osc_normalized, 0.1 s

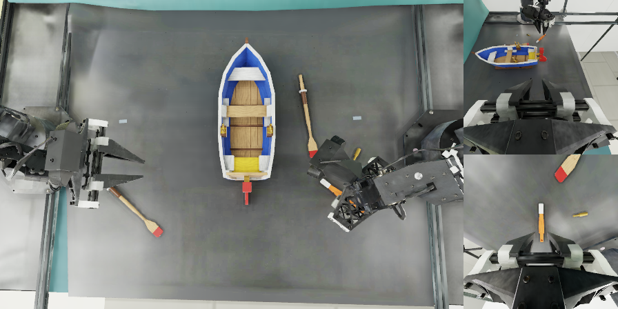R -100 -237 41, -1 0 -100, 79 -61 -1, 29. L -63 189 177, -3 -85 -53, -100 3 0, 22. Camera -149 -8 816, 18 3 -98, 2 -100 -3

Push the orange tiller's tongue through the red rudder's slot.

[0.000, -0.001, -0.018, 0.000, 0.000, 0.000, 0.28, 0.000, 0.000, 0.000, 0.000, 0.000, 0.000, 0.42]
